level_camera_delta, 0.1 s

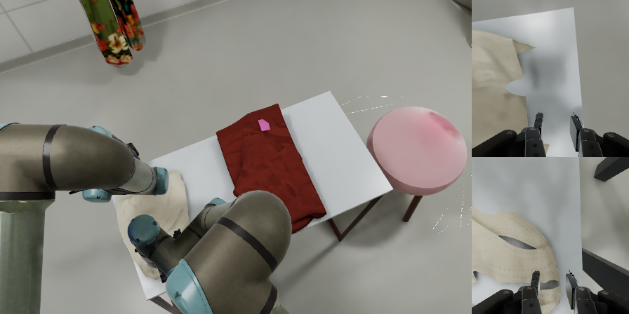R -210 1280 233, 3 99 -10, 34 -11 -94, 33. L -315 1283 554, 18 97 15, -24 -10 96, 34. Camera 1335, 0 91 42, 100 0 0

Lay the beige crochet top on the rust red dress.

R500502501500500500501 L500502501500500500501
